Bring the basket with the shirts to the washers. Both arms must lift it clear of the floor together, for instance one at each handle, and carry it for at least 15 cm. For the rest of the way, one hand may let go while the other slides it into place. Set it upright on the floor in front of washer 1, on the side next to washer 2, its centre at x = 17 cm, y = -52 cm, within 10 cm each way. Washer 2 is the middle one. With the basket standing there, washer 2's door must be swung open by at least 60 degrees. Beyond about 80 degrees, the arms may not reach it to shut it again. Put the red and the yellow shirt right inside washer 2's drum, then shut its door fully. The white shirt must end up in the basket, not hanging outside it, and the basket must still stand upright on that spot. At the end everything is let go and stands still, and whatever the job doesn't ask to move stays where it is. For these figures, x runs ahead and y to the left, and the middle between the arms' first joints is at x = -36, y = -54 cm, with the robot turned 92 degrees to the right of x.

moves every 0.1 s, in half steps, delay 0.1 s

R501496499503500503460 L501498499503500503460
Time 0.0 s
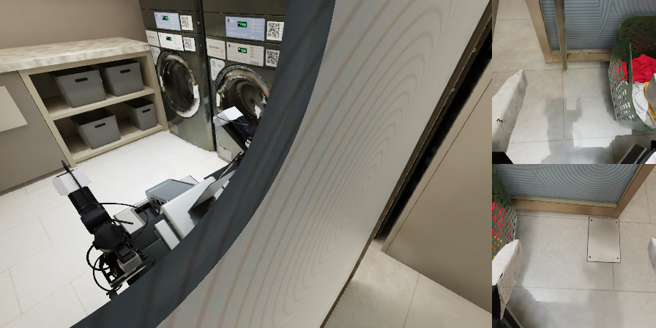C536 R439663319563551442436492423101 L553656435561543434428496431101

R504492496507500507460 L504496496504500504460
R513486487513500513472 L511494489510500510472
R521482482517500517491 L516492485514500514492
R533486471522500523500 L523494478518500521500
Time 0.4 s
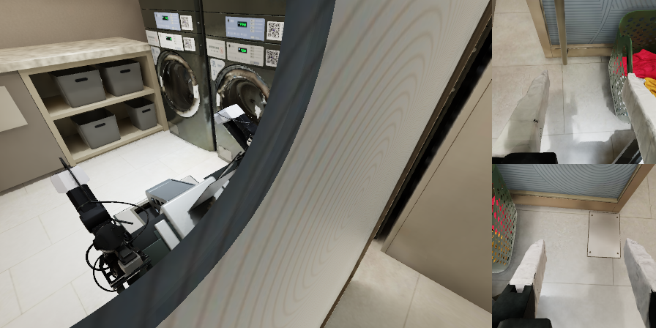C536 R441662318560557445437493423061 L554656434559549436428496431061

R541488459527500527500 L530496473522498526500
R550502454528498529500 L536504468525498529500
R557510453527498527500 L539508465525498526500
R539514468520500517500 L526508475517500517500
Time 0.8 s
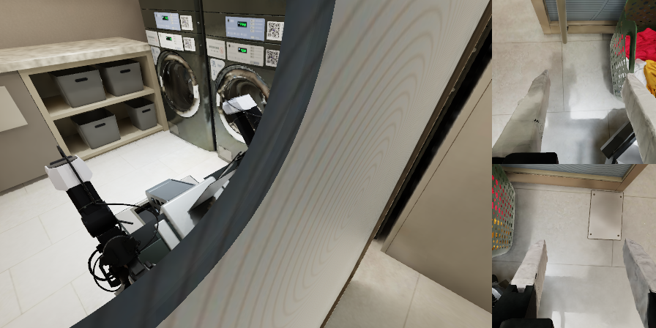C536 R447660312551573453437494422061 L559656430551565444429495430061

R544522476517498512500 L523512475514500517500
R548530472514502511500 L526516472515500519500
R554534475515498510500 L529518472515500519500
R555538485513498507500 L526524469514498520500
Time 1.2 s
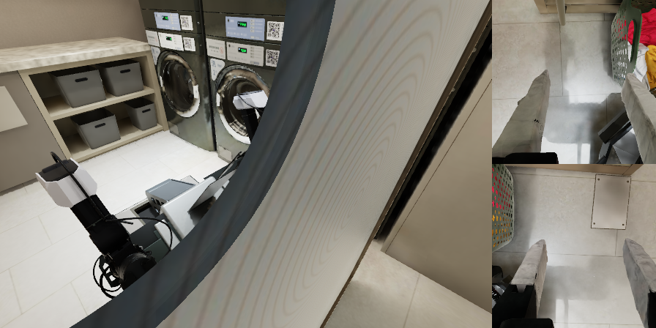C536 R455664305542583462437496422061 L563658425541577452430494429061

R558544491510502504500 L523528466514498520500
R565550498510500502500 L522530459512500521500
R541534502507498501500 L513520473507500513500
R539532509506498500500 L507522470507500513500
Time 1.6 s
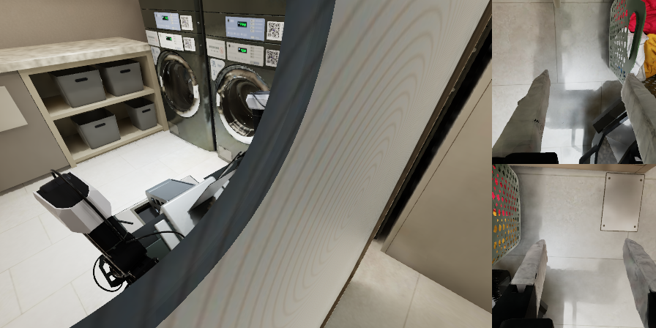C536 R467672303539586468437500423061 L568664418530587461431491428061

R551536515 L505530459508500517500
R561550522506500500500 L506540449510500521500
R539538520507500501500 L503530466508502514500
R536536526 L498530466508502511500
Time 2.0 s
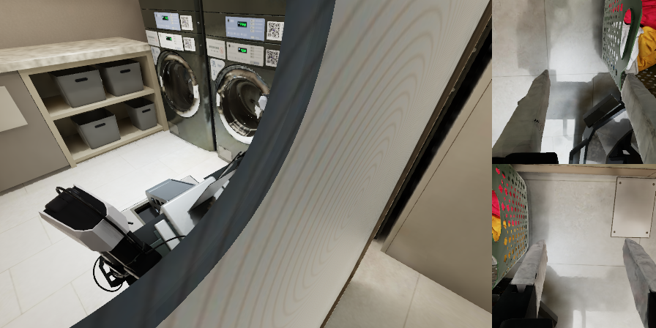C536 R476679304540586469436502423061 L569670411520592466433487427061

R545538532503500497500 L493538456510500516500
R556550543506498497500 L489548446511502520500
R535538533 L492536463510502513500
R529536539 L488536465508502509500
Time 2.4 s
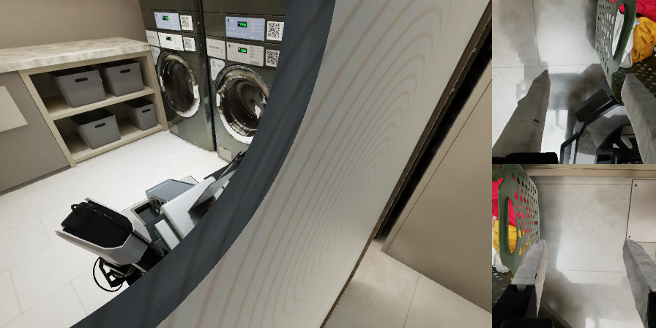C536 R484684308542585469435504424061 L568676405511595471435485426061

R535536544503500497500 L483542460510502510500
R543546558 L478552452511504514500
R525536543 L485538467510502510500
R524532547503498500500 L479536470508502509500
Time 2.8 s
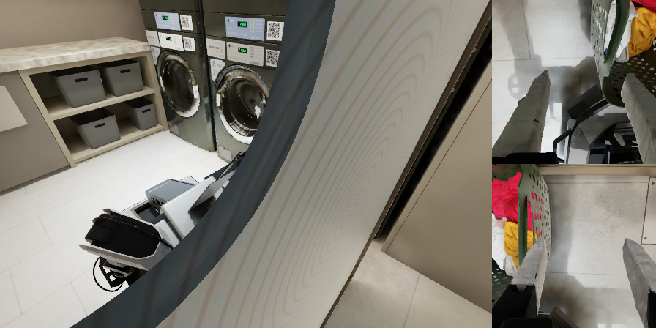C536 R491692316542586471435506424061 L565685397502598479435485425061

R528532551501502496500 L474540467510502507500
R529538561 L472546463511504509500
R516532548504498501500 L476538473508504509500
R512522538 L482528479506502506500
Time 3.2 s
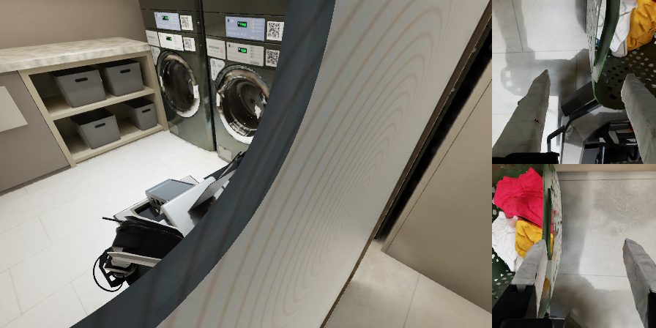C536 R496696323544585470434508425061 L561691392497599484435486425061

R511516534501500499500 L482524484506500503500
R511516534 L483520483504502501500
R507516530501498499500 L485518487504502501500
R505512523 L489514489503500503500
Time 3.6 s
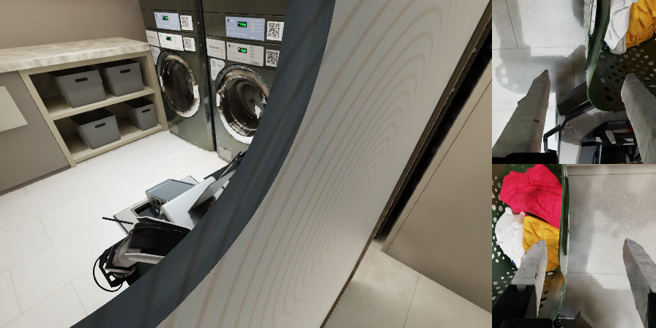C536 R498700330545585471434509425061 L558696389494599488435487425061

R505510520 L490510490
R503510520 L492510491501502501500
R503510520 L490510490
R504510518501500499500 L490512490503500500500
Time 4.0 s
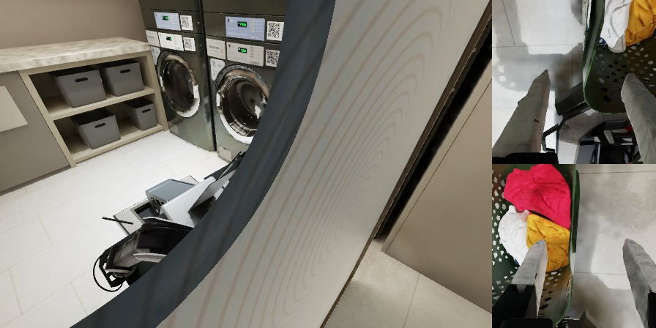C536 R499701333545584471434510425061 L556699388492599491435488425061

R503508517 L492508491
R500506511 L494504494
R499504507
R499504504
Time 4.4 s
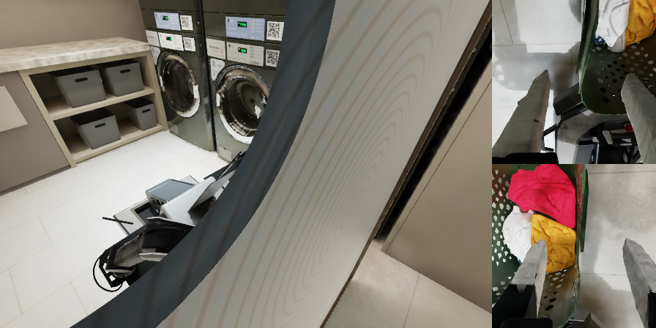C536 R500702335547584472434511425061 L554700387492599492435489425061

R499504504
R499504504
R499502504
hold
hold
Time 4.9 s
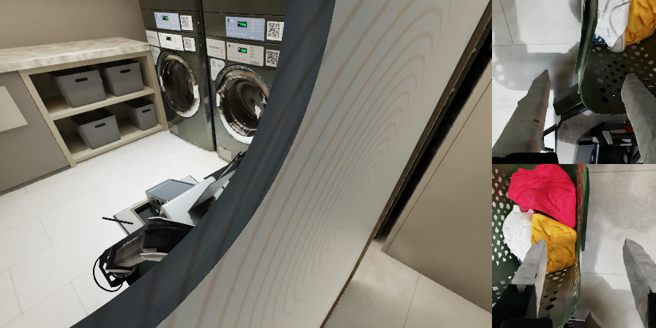C536 R500702335547584472434511425061 L554700387492599492435489425061

hold
hold
R507510496500500500484 L501512499500500500483
R513522493500500500484 L500526497501500501484
R520540489500500500491 L496546499501500501491
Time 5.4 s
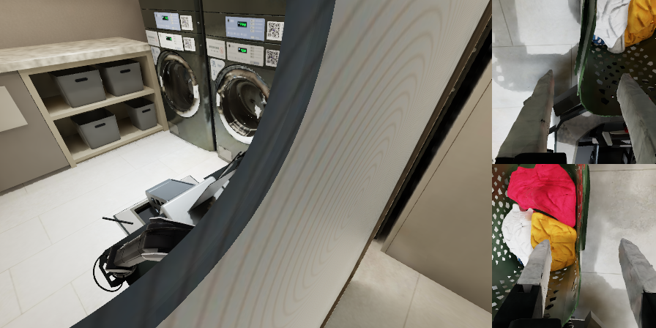C536 R500704335546584472435511425050 L554701386493599492435489425050

R526546483 L494556500
R517536486 L497542503
R516528487 L499536504
R517526489 L499532501
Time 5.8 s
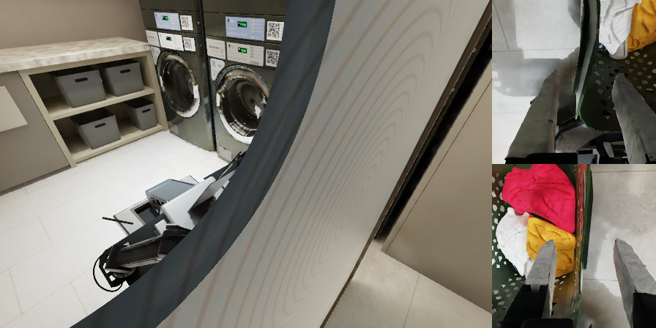C536 R503711334546584472435511425045 L553710385492599492435489425045

R519524487 L499530501
R513522490 L496528504
R511516492 L500522503
R510514493 L501518501
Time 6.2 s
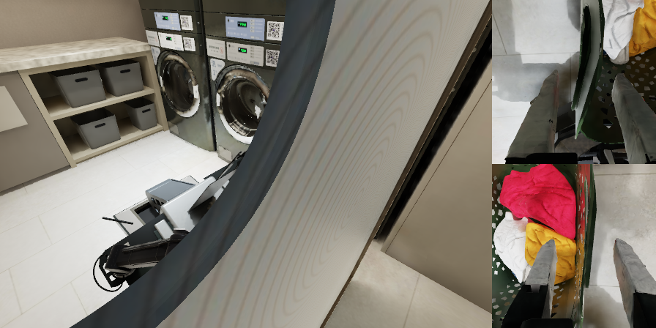C536 R505715332546584472434511425045 L553715385493599492435489425045

R510514493 L501518501
R510514493 L499518501
R509514492 L500516503
R507510493 L500512503
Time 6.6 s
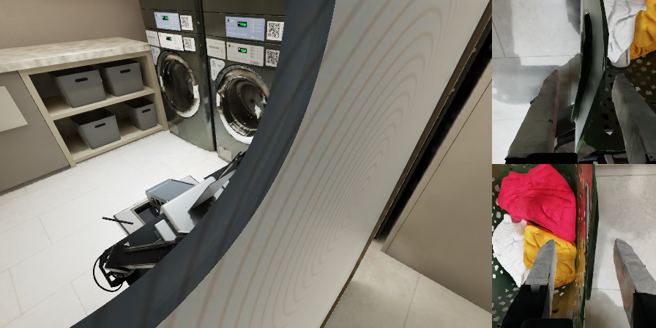C536 R507717331546584472434511425045 L553717384493599492435489425045

R506504494 L501506504
R504500496 L501502504
R503500497
R503500497
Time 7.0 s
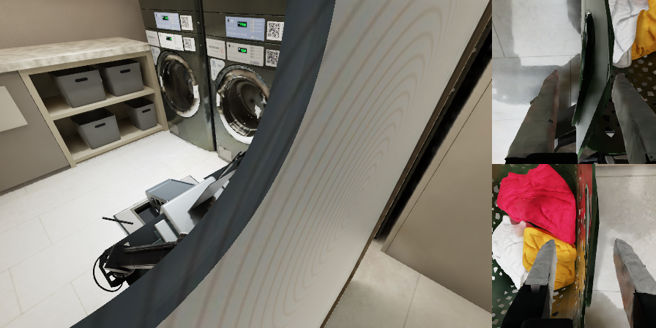C536 R507719331546584472434511425045 L553719385492599492435489425045

hold
hold
R501500499500500500460 L500500500500500500460
R501500499500500500460 L500500500500500500460
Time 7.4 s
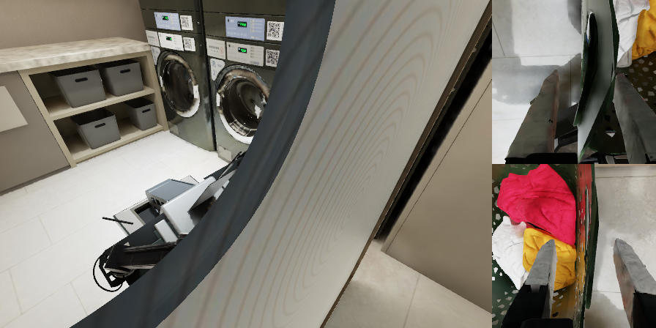C536 R507719331546584472434511425045 L553719385492599492435489425045

R500500500500500500469 L500500500500500500469
R500500500500500500489 L500500500500500500489
L506502503
L506500503
